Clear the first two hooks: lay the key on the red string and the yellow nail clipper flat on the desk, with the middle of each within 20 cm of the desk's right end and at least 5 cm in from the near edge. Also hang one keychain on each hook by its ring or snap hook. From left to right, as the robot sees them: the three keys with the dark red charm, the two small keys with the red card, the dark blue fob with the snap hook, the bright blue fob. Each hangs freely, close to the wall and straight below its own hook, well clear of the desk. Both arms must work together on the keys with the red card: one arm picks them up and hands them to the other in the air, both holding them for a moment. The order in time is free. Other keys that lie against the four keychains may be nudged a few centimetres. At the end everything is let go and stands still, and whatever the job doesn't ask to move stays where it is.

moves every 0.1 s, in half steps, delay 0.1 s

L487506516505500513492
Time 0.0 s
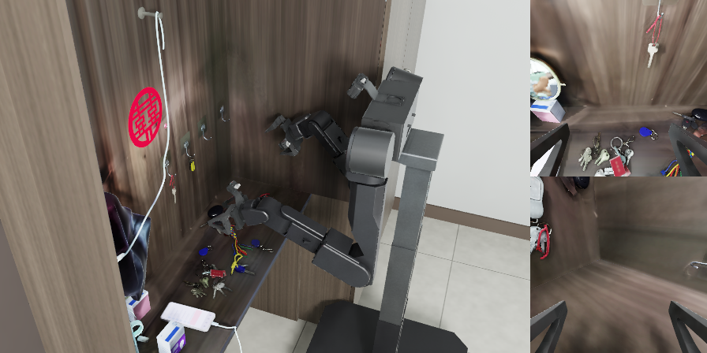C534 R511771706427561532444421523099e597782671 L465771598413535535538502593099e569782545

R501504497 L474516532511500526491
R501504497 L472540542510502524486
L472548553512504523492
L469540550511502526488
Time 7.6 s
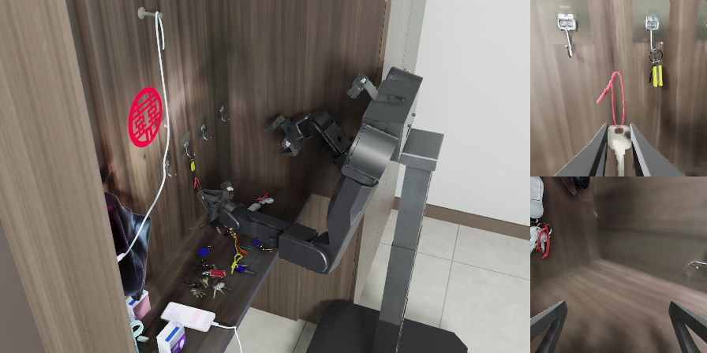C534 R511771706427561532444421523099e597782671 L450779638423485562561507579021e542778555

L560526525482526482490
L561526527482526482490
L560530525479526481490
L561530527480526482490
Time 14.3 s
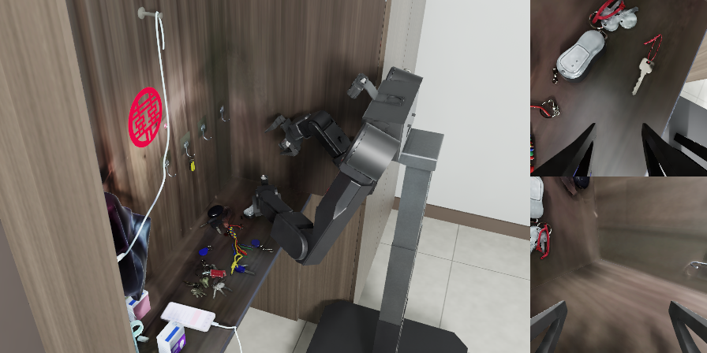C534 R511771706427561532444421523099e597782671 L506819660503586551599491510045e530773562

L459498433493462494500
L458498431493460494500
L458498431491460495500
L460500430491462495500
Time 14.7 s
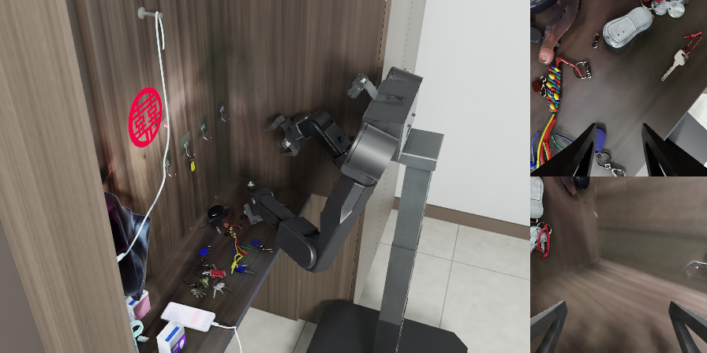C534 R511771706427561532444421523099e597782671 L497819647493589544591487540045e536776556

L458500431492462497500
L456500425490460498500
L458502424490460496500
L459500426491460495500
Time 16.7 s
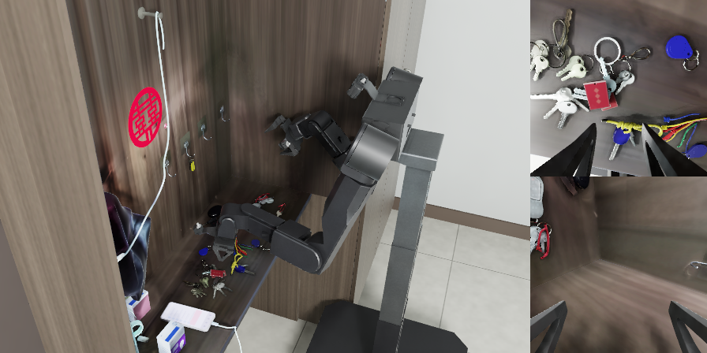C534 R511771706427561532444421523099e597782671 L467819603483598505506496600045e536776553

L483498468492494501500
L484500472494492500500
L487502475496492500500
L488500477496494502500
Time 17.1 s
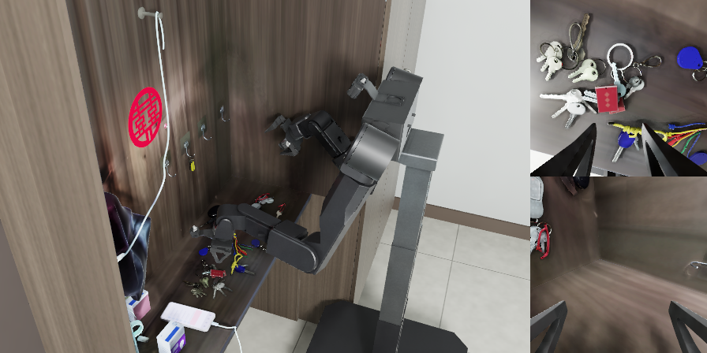C534 R511771706427561532444421523099e597782671 L465819600483599503501497600045e534774552

L492498482
L492498482e492494486
L493498483e492494486
L492498482
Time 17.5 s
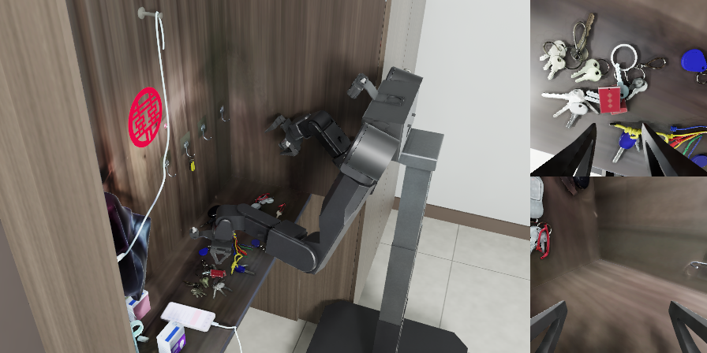C534 R511771706427561532444421523099e597782671 L465820600484599502499498600045e533774552

L492496486
L496498491
L497498493
L498498494
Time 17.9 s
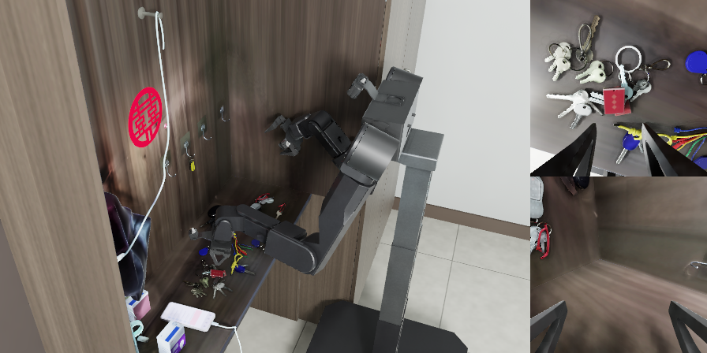C534 R511771706427561532444421523099e597782671 L465819598483599501499499600045e533774551

hold
hold
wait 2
L495522498500500500508
L490540496500502500508
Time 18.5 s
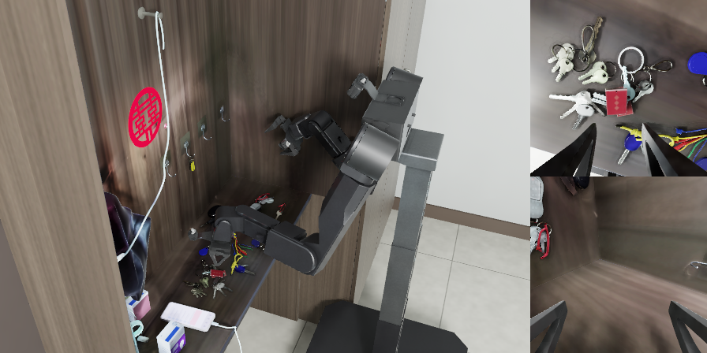C534 R511771706427561532444421523099e597782671 L463820598480598501499499600048e532773551

L498546496500500494505
L501540497500498494500
L496532502
L498526501
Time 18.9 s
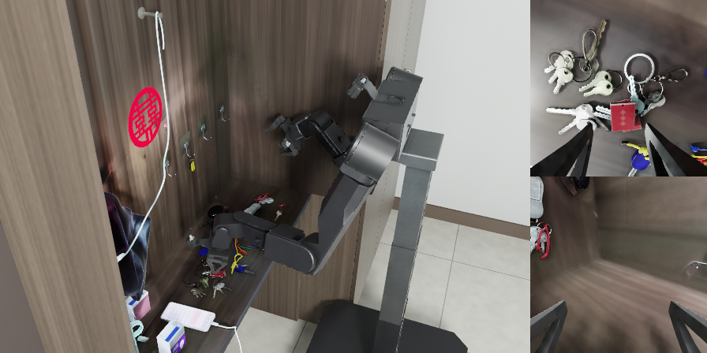C534 R511771706427561532444421523099e597782671 L462826595481598499500501600052e532773551

L502522506
L506520510
L505520513e493498505
L505520513e493496505
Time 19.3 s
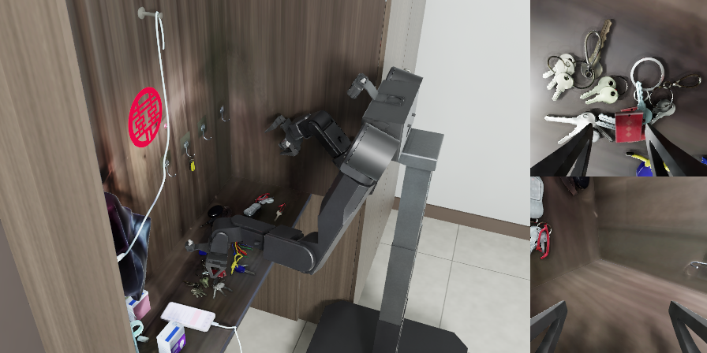C534 R511771706427561532444421523099e597782671 L461830595482598499499500600052e531773551

L502518506
L505518507
L505512507
L505508507
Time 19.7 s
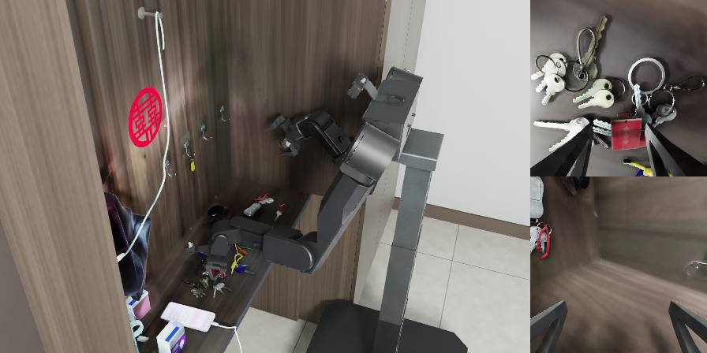C534 R511771706427561532444421523099e597782671 L461833595482598499499501600052e531773552

L503504507
L504502509
L503502507
L503502507
L502502506
L504502505
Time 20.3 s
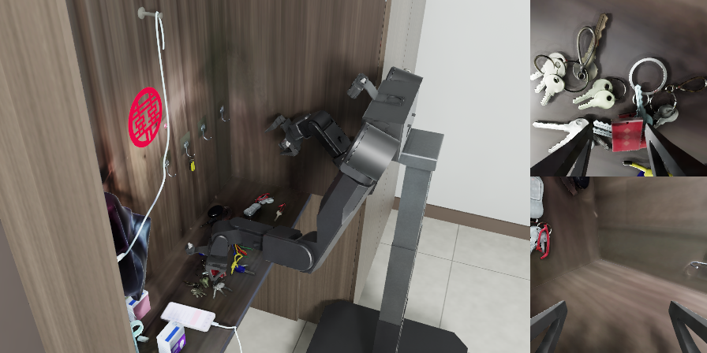C534 R511771706427561532444421523099e597782671 L461833595482598499499500600052e531773552

L504502505
L502502506
L502502506
L503502503
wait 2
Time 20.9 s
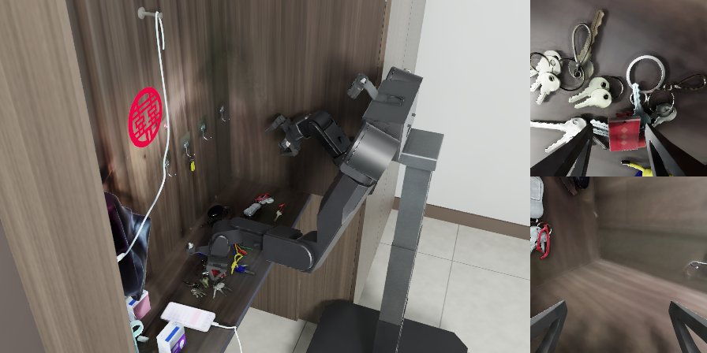C534 R511771706427561532444421523099e597782671 L461833596483599500499500600052e531773552

hold
L500500500500500500460
L500500500500500500460
L500500500500500500460
L500500500500500500471
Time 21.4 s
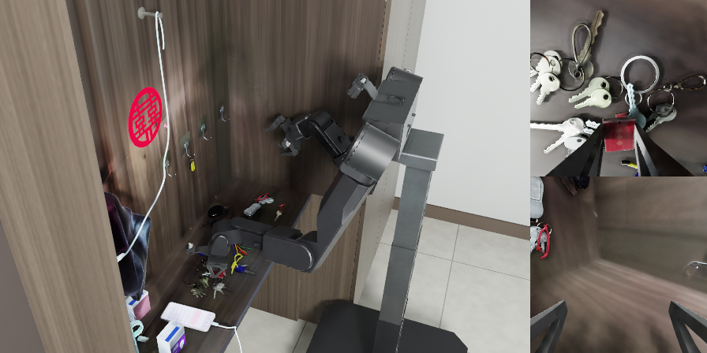C534 R511771706427561532444421523099e597782671 L461833596483599500499500600029e531773552

L500500500500500500472
L500500500500500500472
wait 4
L500470500
L500442500501500502490
L485420511505502522490
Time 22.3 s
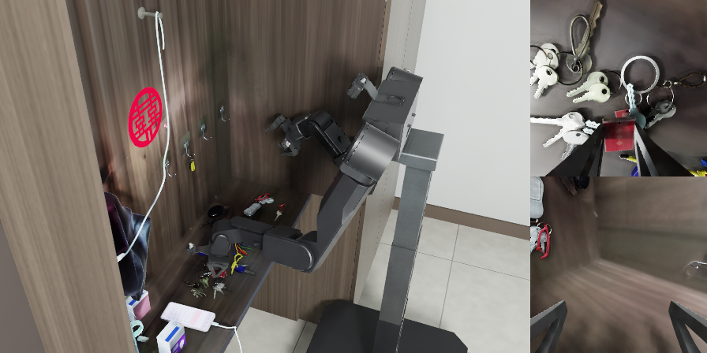C534 R511771706427561532444421523099e597782671 L463831597486599501498499600029e531773552

L478416515511502537490
L486432514512502538490
L493448514513502538490
L490452517514500540490
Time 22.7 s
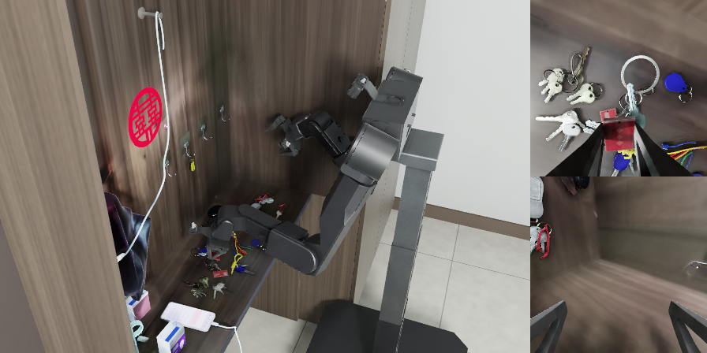C534 R511771706427561532444421523099e597782671 L459817602464593508501492600029e534774550

L491448519516500539490
L493448525517502536490
L496450528517502536490
L495452524517500536490
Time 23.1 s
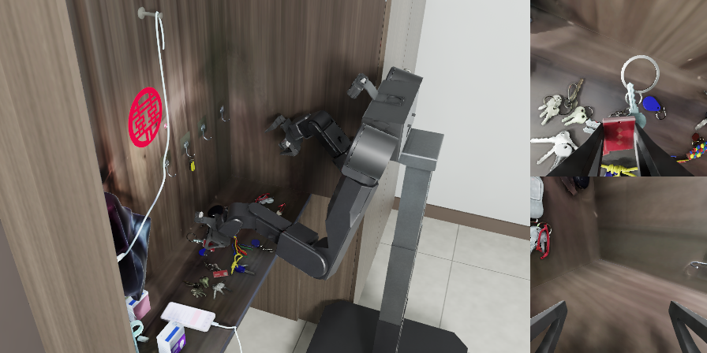C534 R511771706427561532444421523099e597782671 L455807606440578516505484598029e541777549

L495452524516500534490
L497454523515500535490
L494452522515500537490
L495454519516500534490
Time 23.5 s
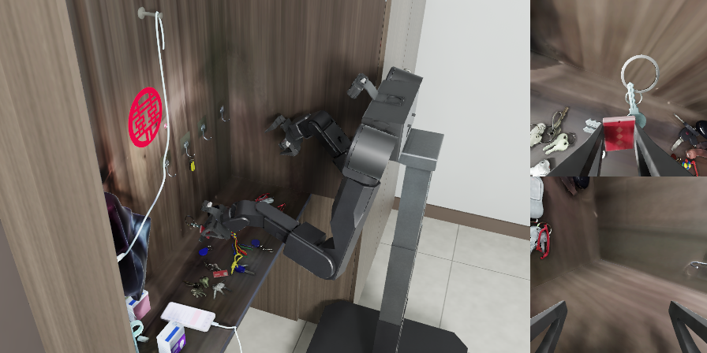C534 R511771706427561532444421523099e597782671 L452797612421556524512476596029e547779551

L494456518516500532490
L492454518515500535490
L493456520515500535490
L495462519516500532490
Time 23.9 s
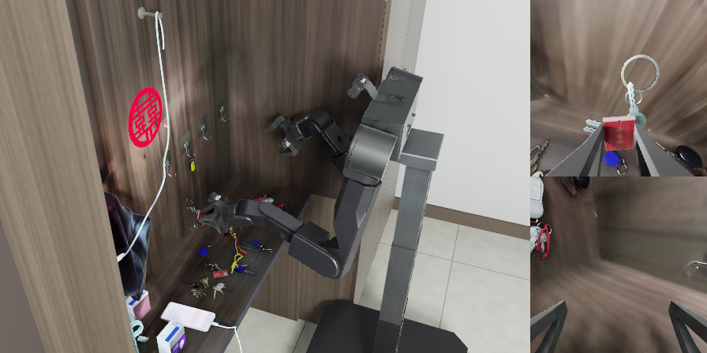C534 R511771706427561532444421523099e597782671 L450786617409530530521470593029e550780552

L494466518514500533490
L491472515513498531490
L487474516513498531490
L473472524512500530490
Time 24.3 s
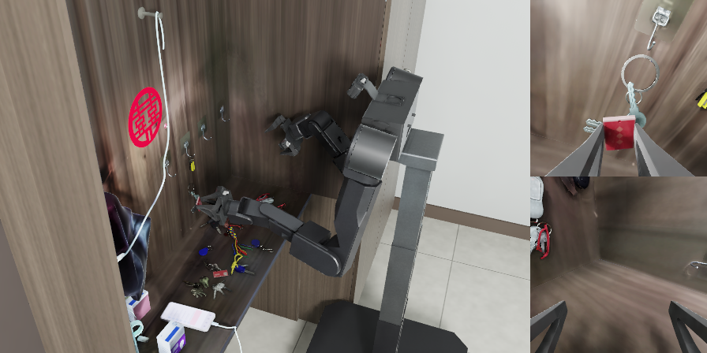C534 R511771706427561532444421523099e597782671 L449777622405501533530467589029e550781555

L458468528510500528490
L455474521505498517490
L466492512
L480506504
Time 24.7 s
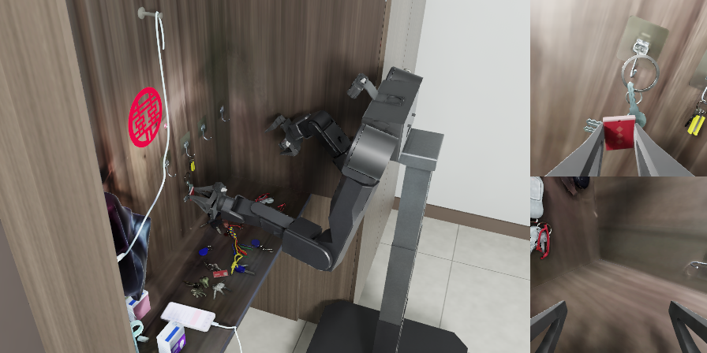C534 R511771706427561532444421523099e597782671 L443770627407483532536467587029e544779560

L483506501
L479498502
L480492504
L480494504
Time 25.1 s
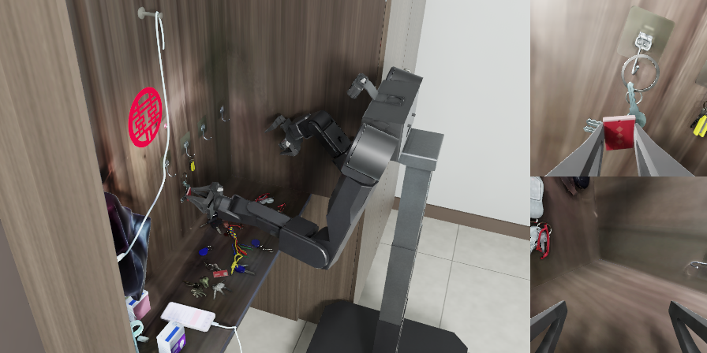C534 R511771706427561532444421523099e597782671 L440772628407485533536467587029e542779561

L485498500
L490498496
L493498494
L494498496
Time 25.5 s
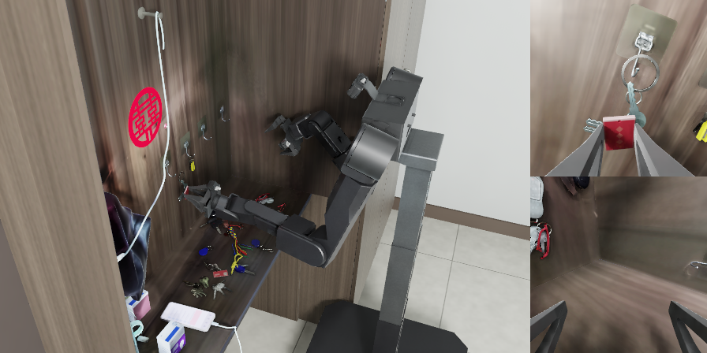C534 R511771706427561532444421523099e597782671 L439771629407485533536467587029e541778562

L494498496
L494496496
L497496497
L497496499
hold
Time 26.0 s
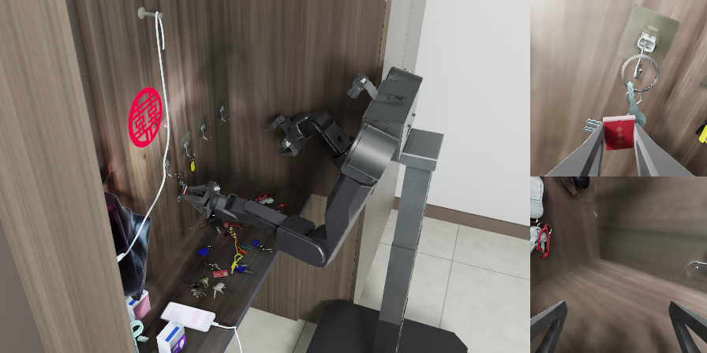C534 R511771706427561532444421523099e597782671 L438771628407485532535467587029e540778562

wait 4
L496498502
L492496506
L490496506
L490498506
L490504506
L491506504
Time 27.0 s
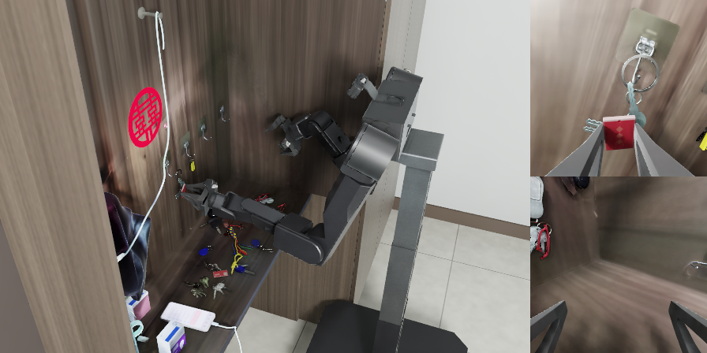C534 R511771706427561532444421523099e597782671 L436770630407484532536467587029e539777563

L490504506
L488504507
L486504508
L488504507
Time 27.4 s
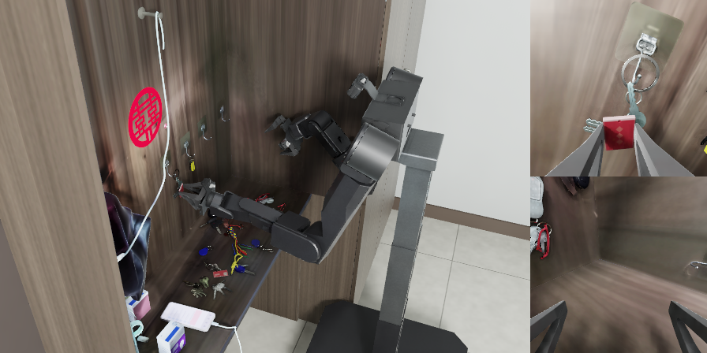C534 R511771706427561532444421523099e597782671 L434770631407484532536467587029e537776565

L491510504
L491514504
L490518502e483492496
L492512501e487494495
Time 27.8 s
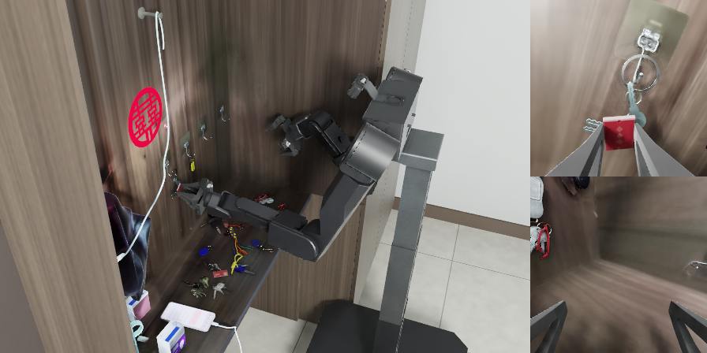C534 R511771706427561532444421523099e597782671 L432771632406484532535466587029e535775566

L495512504
L497516503
L496522502
L496520502
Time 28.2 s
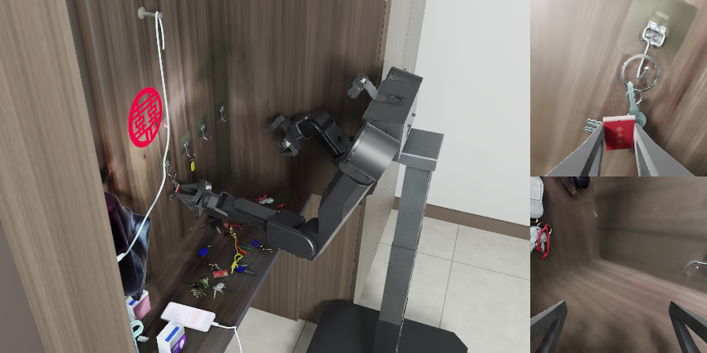C534 R511771706427561532444421523099e597782671 L431773633406484531535465587029e533775566

L496520502
L496514502
L498510501
L500504500
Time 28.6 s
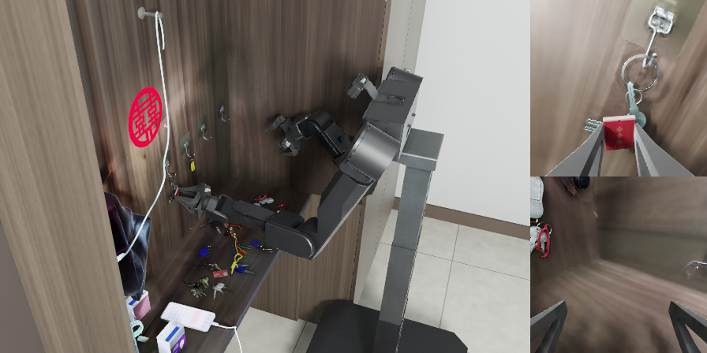C534 R511771706427561532444421523099e597782671 L430776633406484531535466587029e533774567

hold
hold
hold
hold
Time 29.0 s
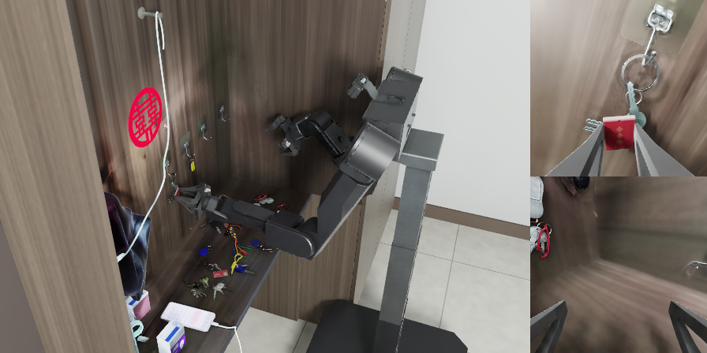C534 R511771706427561532444421523099e597782671 L430776633406485532535466587029e532774567

hold
hold
hold
R501500502500500500460 L499502498500500500518
R500500500500500500460 L499500498500500500518
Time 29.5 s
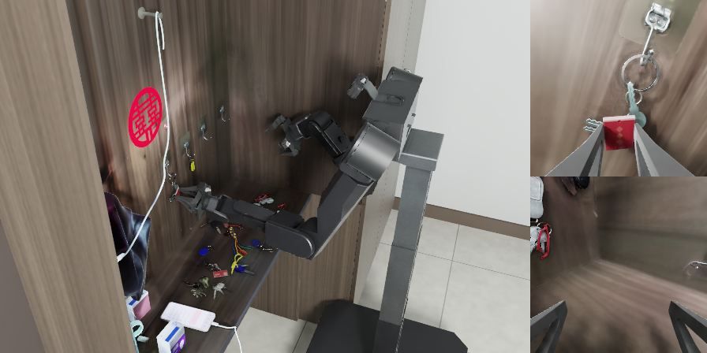C534 R511771706427561532444421523093e597782671 L430776633406485532535466587029e532774567

R500500500500500500462 L499500498500500500517
R500500500500500500482
hold
hold
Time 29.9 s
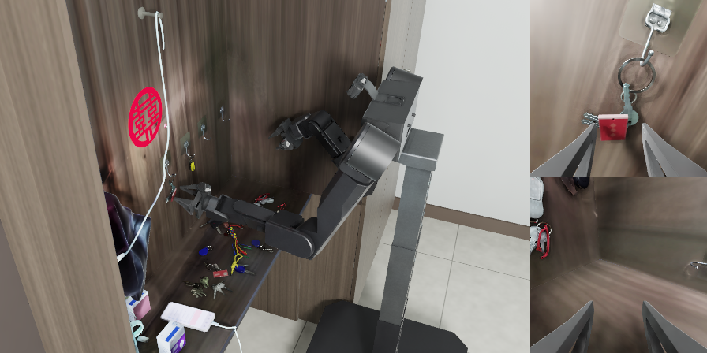C534 R511771706427561532444421523047e597782671 L430776633406484532535466587045e532774567

hold
hold
L523504488
L546506481
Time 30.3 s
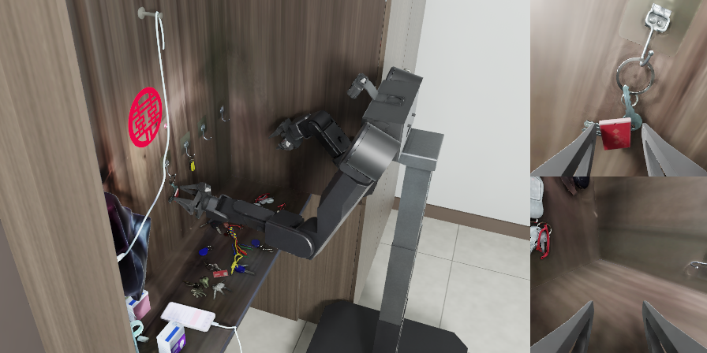C534 R511771706427561532444421523047e597782671 L430775633407484532536466587045e535775566

L569512474
L580524473
L576518475497500499500
L564520471494500485500
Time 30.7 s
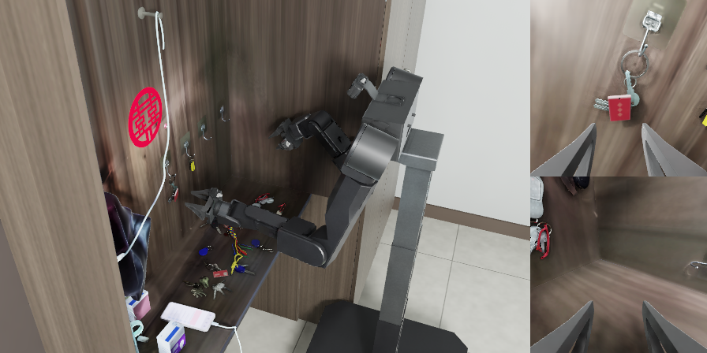C534 R511771706427561532444421523047e597782671 L441779629406485531535465587045e542779561

L556528468492498471500
L543526467491496469500
L532524474491496469500
L522520474491496467500
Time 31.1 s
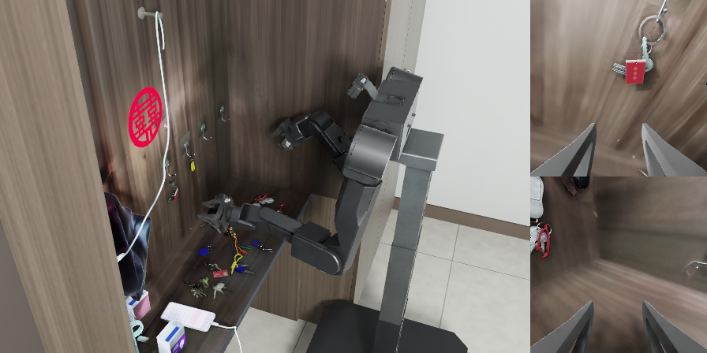C534 R511771706427561532444421523047e597782671 L450787623405509530525464590045e552781557

L522522474489496468500
L523524471490494470500
L523530473489494468500
L522530476490496465500
